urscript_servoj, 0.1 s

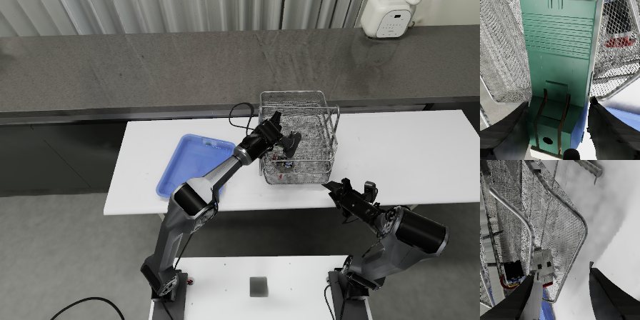R joints -29 87 -14 -70 -54 115, 291 -271 99, 79 42 -44, -40 -20 -90, 36. L joints -47 119 -119 23 63 65, 417 -49 245, 62 -12 -78, -68 41 -61, 43. Camera -165 43 956, 56 1 -83, -1 -100 -2
servoj([-0.5125, 1.5190, -0.2479, -1.2271, -0.9445, 2.0127]) # right
rq_move(162) # right
servoj([-0.8130, 2.0816, -2.0752, 0.4026, 1.1031, 1.1359]) # left
rq_move(145) # left

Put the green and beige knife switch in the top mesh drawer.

rq_move(164) # right
servoj([-0.8340, 2.1955, -2.2467, 0.4446, 1.0221, 1.1104]) # left
rq_move(255) # left
